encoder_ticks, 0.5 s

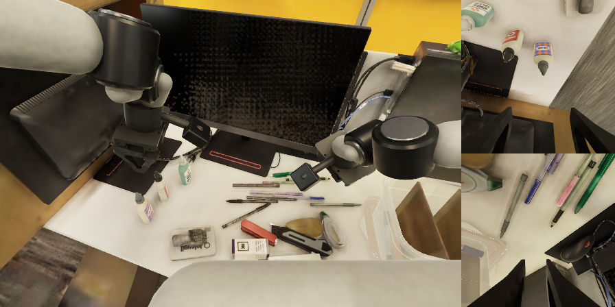R joints -77 65 -96 -136 -30 50 -63, 392 -184 132, 29 -23 -93, 89 42 17, 19. L joints -116 59 -108 -123 18 47 -64, 360 224 219, 1 26 -97, -100 3 0, 55. Torso joints 560. Base. Camera 61 60 538, 69 0 -72, 0 -100 0
1167,2787,952,496,1702,2613,1332,19,733,2714,819,653,2256,2587,1316,55,560,0,0,2048

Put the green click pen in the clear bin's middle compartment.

1202,2547,945,611,1715,2848,1329,19,733,2714,819,653,2256,2587,1316,56,560,0,0,2047
